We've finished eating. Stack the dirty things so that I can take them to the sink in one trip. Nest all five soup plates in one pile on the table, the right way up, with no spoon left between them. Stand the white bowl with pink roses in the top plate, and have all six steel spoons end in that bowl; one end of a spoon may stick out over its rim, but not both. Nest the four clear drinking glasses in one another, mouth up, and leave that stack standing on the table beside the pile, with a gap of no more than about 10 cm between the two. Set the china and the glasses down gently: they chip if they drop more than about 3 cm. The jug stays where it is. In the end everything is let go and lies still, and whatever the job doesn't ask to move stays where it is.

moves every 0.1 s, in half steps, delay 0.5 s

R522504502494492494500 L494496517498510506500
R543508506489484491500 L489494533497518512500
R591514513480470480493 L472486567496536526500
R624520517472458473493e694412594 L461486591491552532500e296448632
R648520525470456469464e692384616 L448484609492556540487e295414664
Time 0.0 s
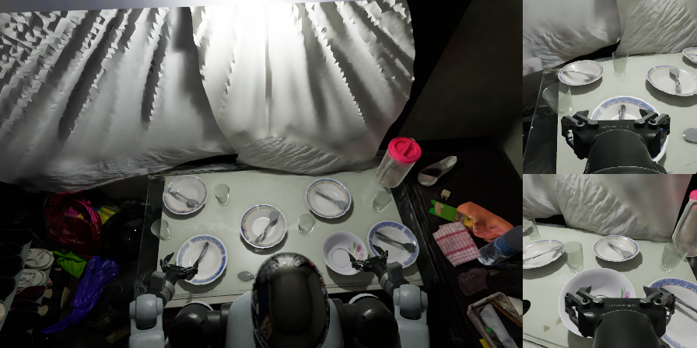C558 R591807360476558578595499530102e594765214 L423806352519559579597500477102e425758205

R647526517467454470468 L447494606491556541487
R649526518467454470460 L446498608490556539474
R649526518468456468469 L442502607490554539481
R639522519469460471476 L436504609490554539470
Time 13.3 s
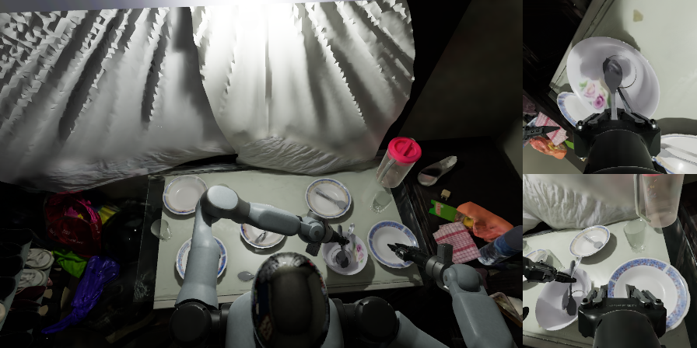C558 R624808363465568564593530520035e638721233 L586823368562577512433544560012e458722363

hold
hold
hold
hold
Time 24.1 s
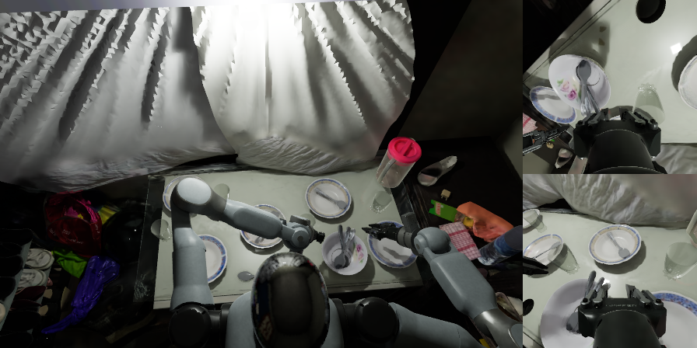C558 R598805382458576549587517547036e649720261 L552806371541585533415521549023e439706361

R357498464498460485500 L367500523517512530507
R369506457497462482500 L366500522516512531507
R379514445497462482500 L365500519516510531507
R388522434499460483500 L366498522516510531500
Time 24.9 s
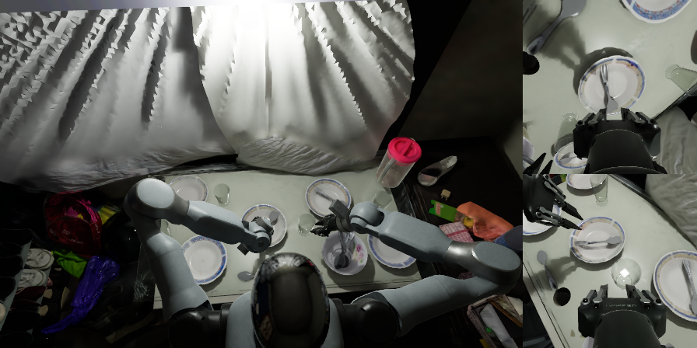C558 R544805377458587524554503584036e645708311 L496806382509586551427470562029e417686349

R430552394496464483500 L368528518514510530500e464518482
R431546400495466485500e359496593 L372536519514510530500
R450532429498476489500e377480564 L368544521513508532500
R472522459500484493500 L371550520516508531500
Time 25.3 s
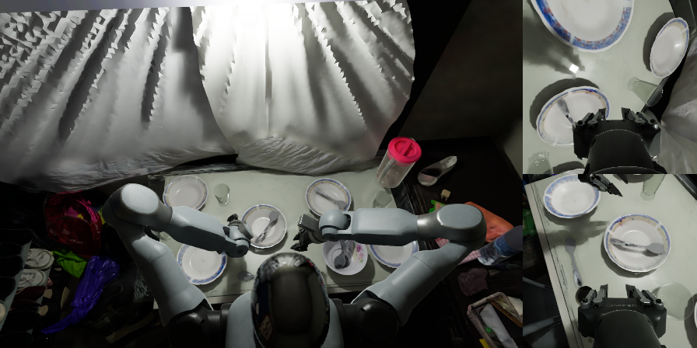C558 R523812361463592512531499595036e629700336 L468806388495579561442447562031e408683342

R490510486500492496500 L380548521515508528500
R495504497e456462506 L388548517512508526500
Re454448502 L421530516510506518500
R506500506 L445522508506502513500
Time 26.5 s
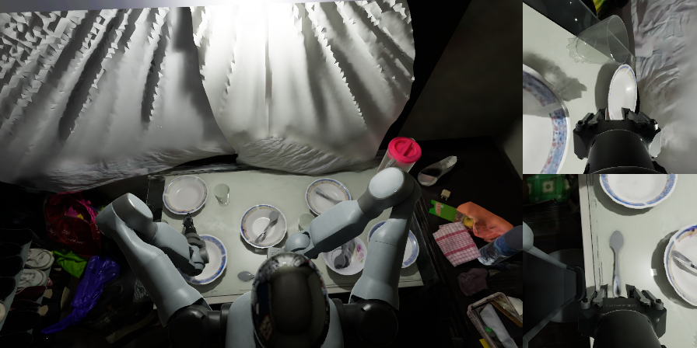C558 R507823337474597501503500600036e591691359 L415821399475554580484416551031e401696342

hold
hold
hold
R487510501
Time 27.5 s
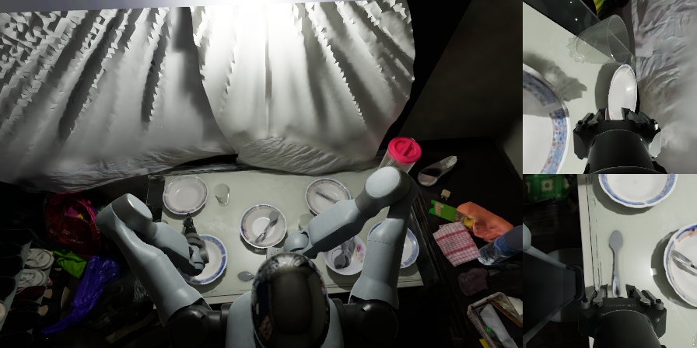C558 R506825338475597501503500600036e587691360 L415821399475554580484416551031e401696341

R493522500
R496516500
R497514501e505524503
R497510501500500500472e511520502
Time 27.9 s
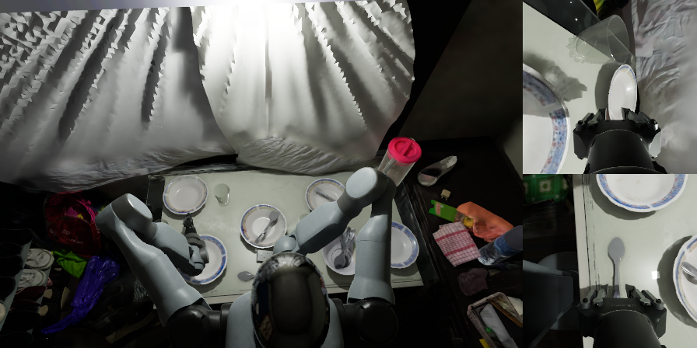C558 R497834338474597501503500600033e577698365 L415821399475554580484416551031e401696341

R498506499497502501472
R502506497498500499484
R503504495498500499490
R504484493498500499490
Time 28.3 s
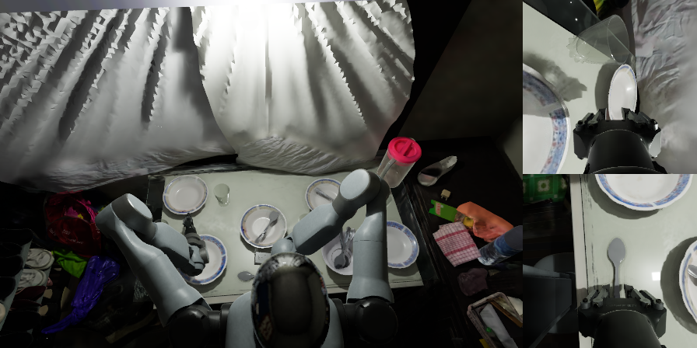C558 R495838338474597502503499600028e575702366 L415821399475554580484416551031e401696341

R506466494498500499490
R512438503503490499490
R522424509505482496490
R519438512505486496490
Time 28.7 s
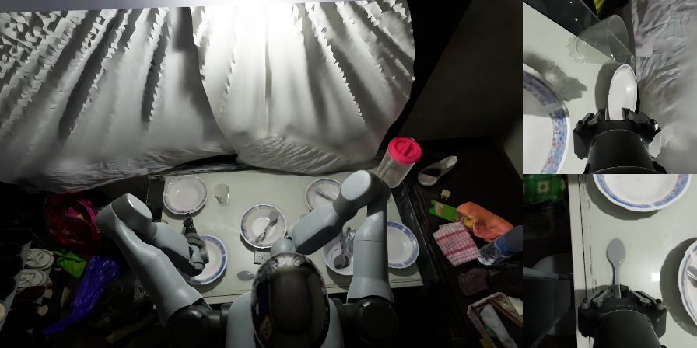C558 R495838339474596502503499600011e576704366 L415821399475554580484416551031e401696341

R511460509503492499490e496438481
R506482502e490462489
R505494503
hold
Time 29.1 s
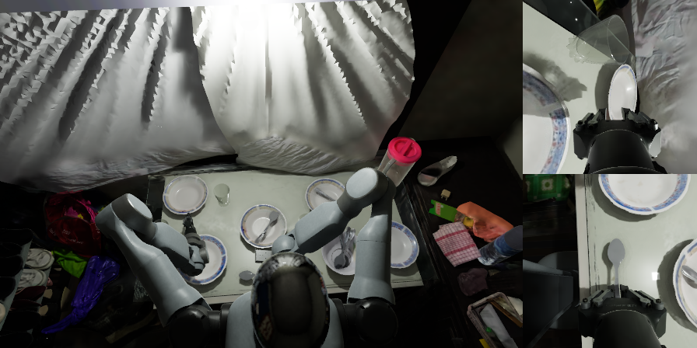C558 R497831338476597500499499600011e578697364 L415821399475554580484416552031e401696341

hold
hold
R512486510502492497490
R523472524503484495490
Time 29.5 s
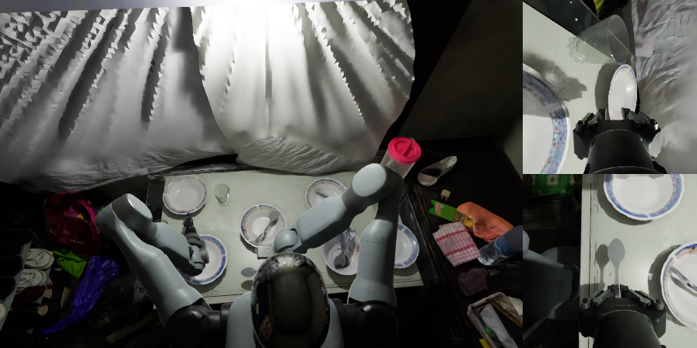C558 R499824340476597501493498600011e579686361 L415821399475554580484416552031e401696341

R546444558510472492490
R566422579512462489490e519384432
R576416593513458487490e517384421
R582420594515456488490
R596440584515458488490
R606454576513458487490
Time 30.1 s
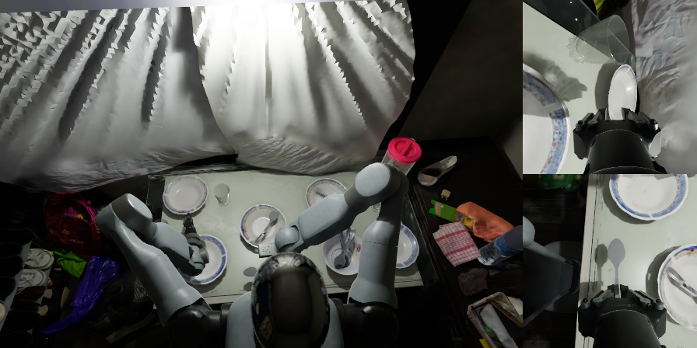C558 R503819342479598499483497599011e580680357 L415821399475554580484416552031e401696341

R619474563511456486490e561482456
R625488560512458489490e571496462
R627500542509460489490
R633502537510458488490
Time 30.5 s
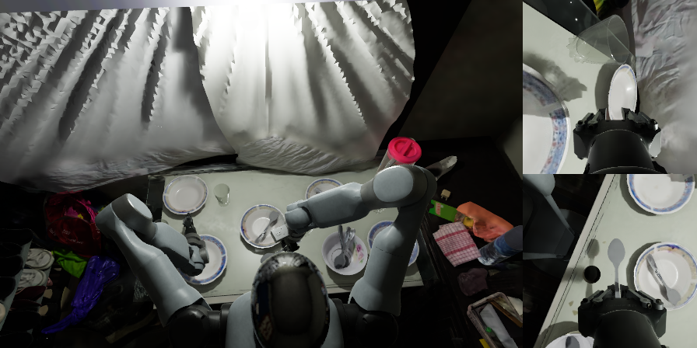C558 R519804358488599501451493587011e585661344 L415821399475554580484416552031e401696341

R634508513509458486490
R633514496509458486490e576508446
R616526477507460488490e580518451
R601538464507466493490
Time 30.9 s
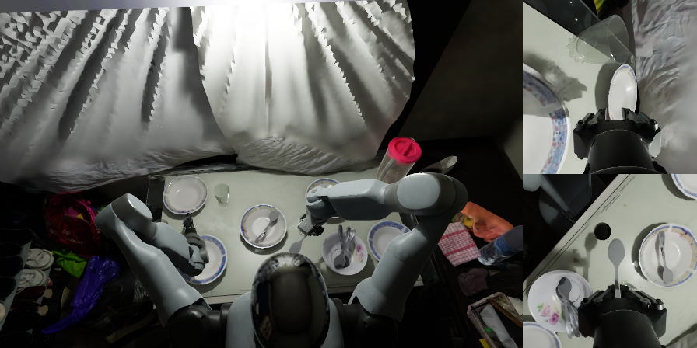C558 R543800370496600507423492564011e596656334 L415821399475554580484416552031e401696341

R561562467502480497490
R528582478498494499490
R507578488
R503566492e513552544
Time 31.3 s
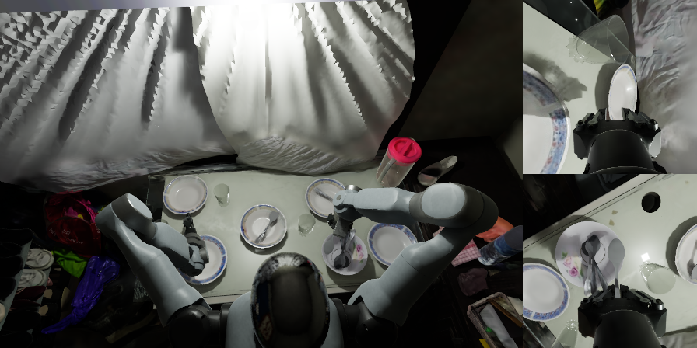C558 R568801374503599514407497537011e606655326 L415821399475554580484416552031e401696341

R498542499e512538526
R497528501
R497512505502500501514
R496506502502500501514
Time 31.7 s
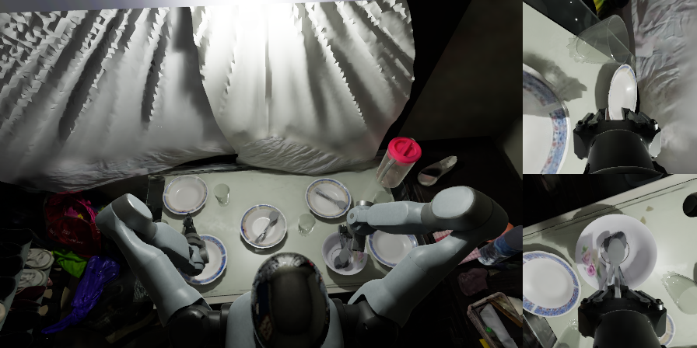C558 R582814370504598518402500521011e614662326 L415821399475554580484416552031e401696341

R496502502502500501511
R497502501
R496502500
R496502500
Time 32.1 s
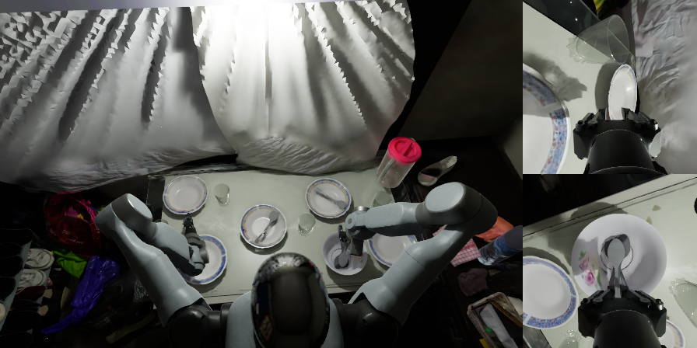C558 R583822369504598517402500521012e616669332 L415821399475554580484416552031e401696341

hold
hold
hold
R499480497
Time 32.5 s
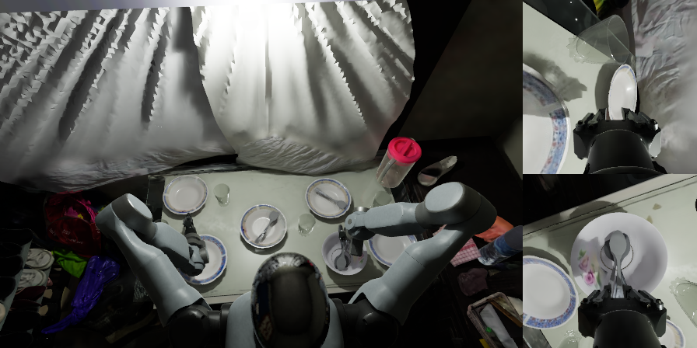C558 R583822369504598518402500521023e616669332 L415821399475554580484416552031e401696341

R499458494
R500422493
R500400488
R462420512501504503500
R426450531498508506500e484490507
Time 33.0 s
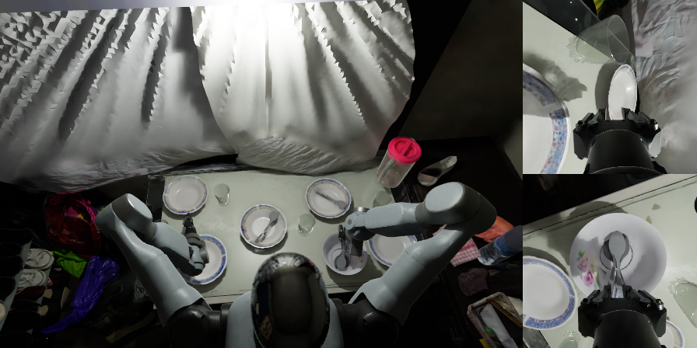C558 R582822369504598518402500521023e616668331 L415821399475554580484416552031e401696341

R393476550497508508500e467512552
R376492561496510510500
R370498564496510510507
R370498567496512510507
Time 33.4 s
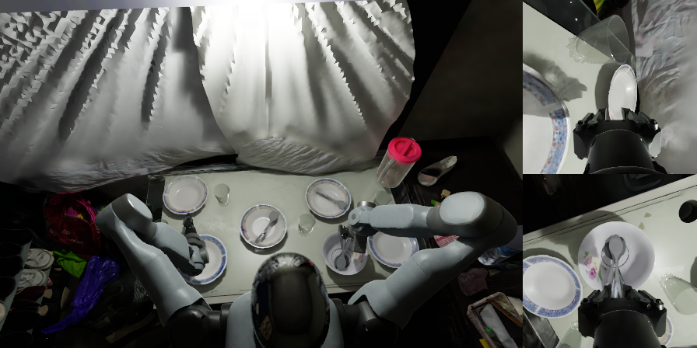C558 R580808367503598517403499522023e616660322 L415821399475554580484416552031e401696341

R370502564496512510509
R371506565498512511505e438546572
R376524561498512511505e442562572
R377540560495514511500
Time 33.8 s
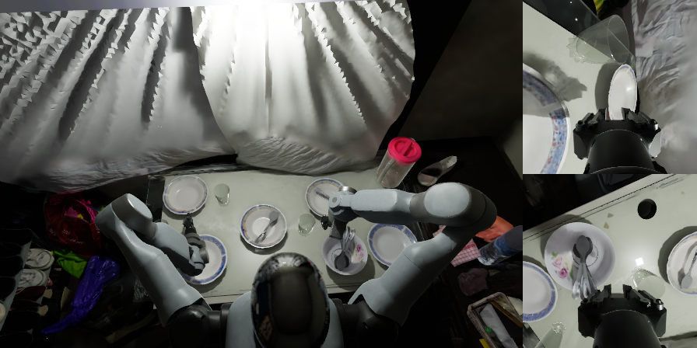C558 R558803376498599514405494531024e608661331 L415821399475554580484416552031e401696341

R391556549495512508500
R404562548497512508500
R433550531498508506500e478580543
R457532523498506503500e501568529
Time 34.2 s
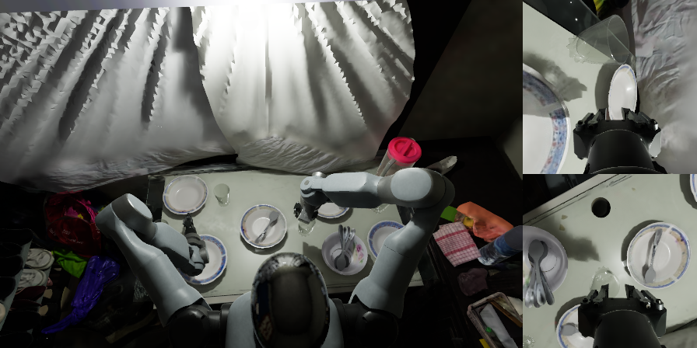C558 R532804388491599511409488540033e594668346 L415821399475554580484416552031e401696341

R477514509498504503500
R493504507
R499498502
hold
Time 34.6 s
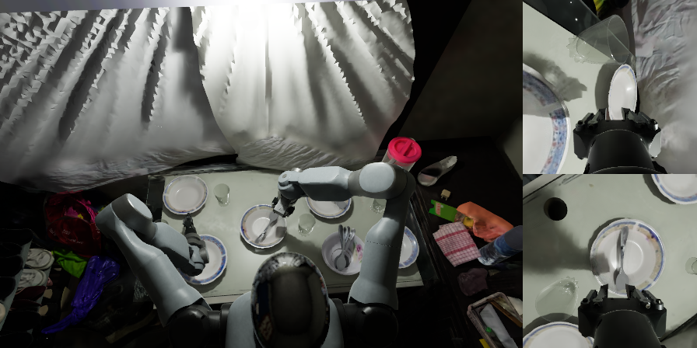C558 R512815397486599510414483548035e582681358 L415821399475554580484416552031e401696341

hold
R490510489
R483522475
R470546450497502501500e495544516
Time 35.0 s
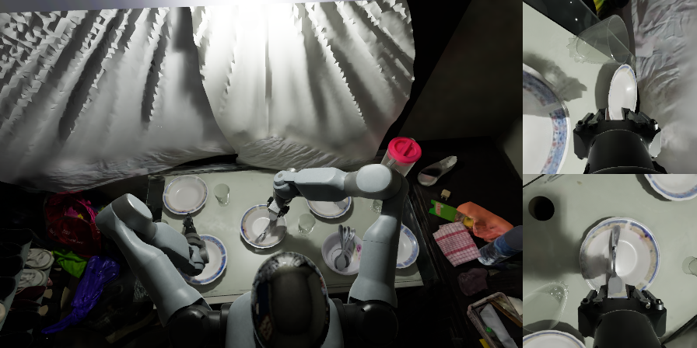C558 R508818399485598509415482550035e582688361 L415821399475554580484416552031e401696341

R462560436e493560519
R469560445
R476550466
R488532490
R497524498e511540505
R502512504501502498465e519538503
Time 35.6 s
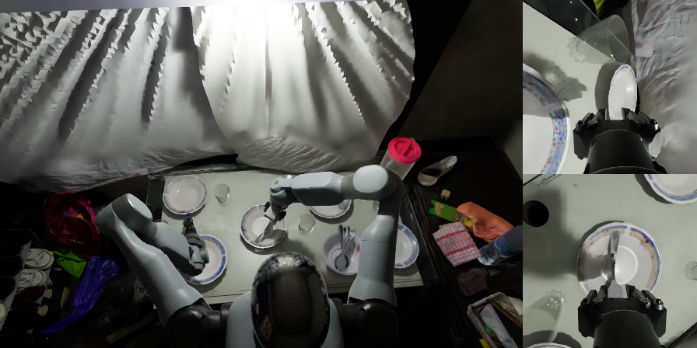C558 R504824394485598510416482551035e581693363 L415821399475554580484416552031e401696341

R499508497499502502465
R498500499500500500477
R501500498500500500490
R501480498500502500489e521506497
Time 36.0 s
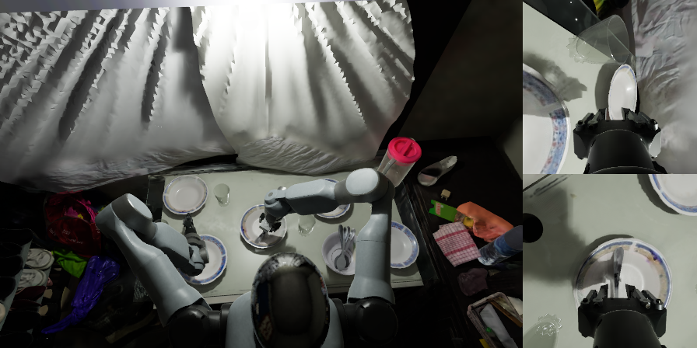C558 R499832388485598509415482550035e578701365 L415821399475554580484416552031e401696341

R501460498500502500489e528498494
R507432497497514505490
R517416496495526508490
R515430502498522506490
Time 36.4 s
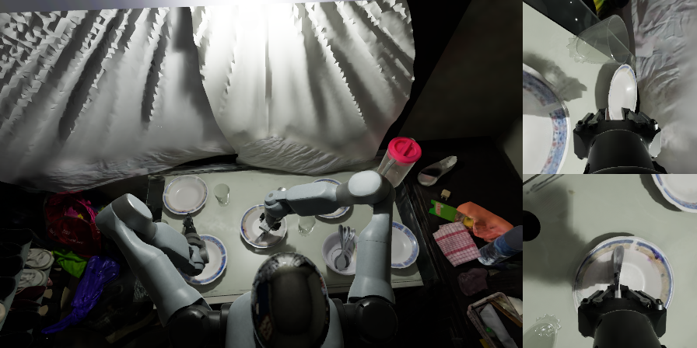C558 R500834388485598509416482551011e581705365 L415821399475554580484416552031e401696341

R510456499500512504490
R503482495
R504494500
hold
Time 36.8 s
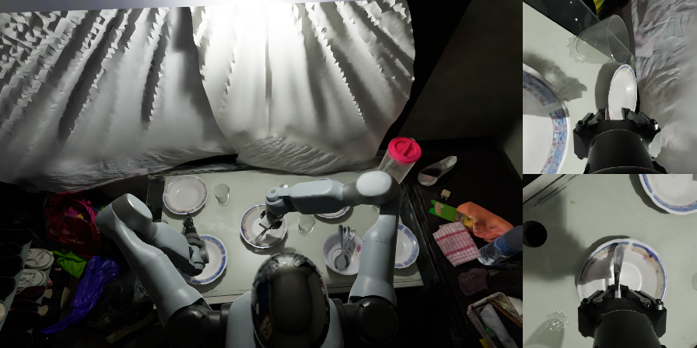C558 R501824387484598509420482558011e587704364 L415821399475554580484416552031e401696341

hold
hold
R511480498498512503490
R519460496496524507490
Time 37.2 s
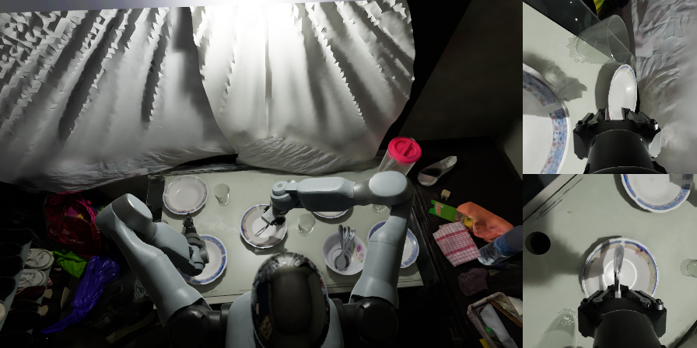C558 R503817387482598509426480564011e593700361 L415821399475554580484416552031e401696341

R538422493493546512490
R552394488489564517490
R567390488492572521490
R573400482492572521490e582400403
R590428477490572520490e563370386
R617444484490576515490e567388367
